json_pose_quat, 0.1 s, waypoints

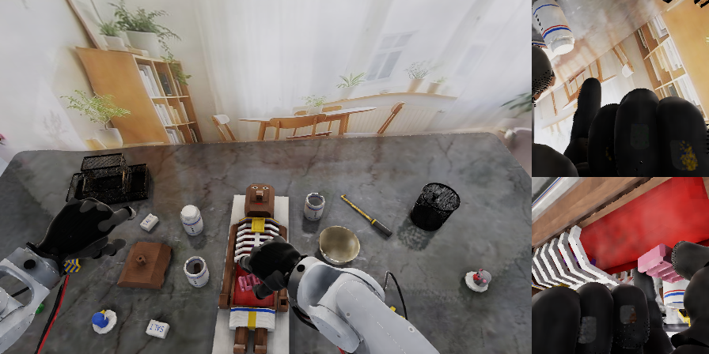R 369 9 71, -13 48 -87, -96 -29 -1, 27, tips -14 -132 216, -2 -160 199, -6 -114 116, 1 -118 100, 4 -112 83. L 435 270 170, 31 -39 -87, 90 -17 39, 35, tips -19 146 197, -9 182 189, -14 134 98, -5 130 90, 3 129 80. Camera 98 -12 714, 66 -1 -75, -1 -100 0
{"right": {"position": [0.369, 0.009, 0.071], "rotation": [0.159, -0.777, 0.573, 0.204], "gripper": 0.027, "thumb": [-0.014, -0.132, 0.216], "index": [-0.002, -0.160, 0.199], "middle": [-0.006, -0.114, 0.116], "ring": [0.001, -0.118, 0.100], "little": [0.004, -0.112, 0.083]}, "left": {"position": [0.435, 0.270, 0.170], "rotation": [0.256, 0.764, 0.593, 0.002], "gripper": 0.035, "thumb": [-0.019, 0.146, 0.197], "index": [-0.009, 0.182, 0.189], "middle": [-0.014, 0.134, 0.098], "ring": [-0.005, 0.130, 0.090], "little": [0.003, 0.129, 0.080]}}

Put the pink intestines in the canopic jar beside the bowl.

{"right": {"position": [0.371, 0.009, 0.071], "rotation": [0.158, -0.777, 0.574, 0.204], "gripper": 0.003}, "left": {"position": [0.434, 0.270, 0.170], "rotation": [0.256, 0.763, 0.593, 0.003], "gripper": 0.036, "thumb": [-0.019, 0.146, 0.196], "index": [-0.009, 0.181, 0.189], "middle": [-0.013, 0.134, 0.098]}}
